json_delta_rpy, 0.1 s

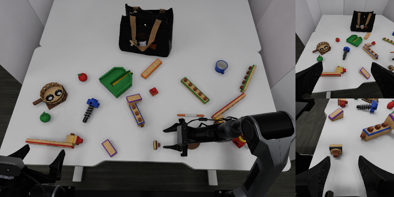R 219 -80 40, 1 85 -53, 100 2 6, 58. L 108 286 268, 87 -10 -49, -11 -99 3, 101. Camera -3 -9 848, 44 1 -90, 3 -100 0

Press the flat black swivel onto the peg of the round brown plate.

{"right": {"position": {"x": -2.9, "y": 1.1, "z": -0.4}, "rotation": {"roll": 0.2, "pitch": 0.6, "yaw": 0.4}, "grip": 0.57}}
